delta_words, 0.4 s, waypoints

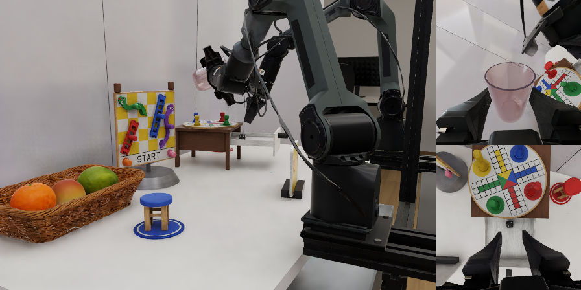R 95 136 1207, -35 93 7, 19 0 98, 40. L -10 7 1131, -20 -5 98, 40 91 13, 66. Camera 282, 0 18 98, 100 0 0

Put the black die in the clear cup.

R left 18 down 52 near 1 tipnear 1 cw 1 tipright 1 close 1 L right 0 close 5
